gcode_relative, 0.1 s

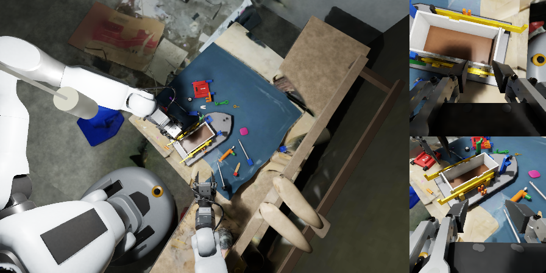R 443 -73 136, 45 63 -63, 82 -58 1, 59. L 448 133 91, 11 -49 -86, -98 -20 -1, 39. Camera 463 -40 1087, 8 11 -99, 81 -59 0

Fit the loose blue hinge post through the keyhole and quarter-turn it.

T1 G91 G1 X0.0 Y0.0 Z0.0 A0.0 B0.0 C0.0 S59.3
T2 G91 G1 X7.2 Y5.6 Z-1.1 A-0.2 B0.2 C2.8 S40.2
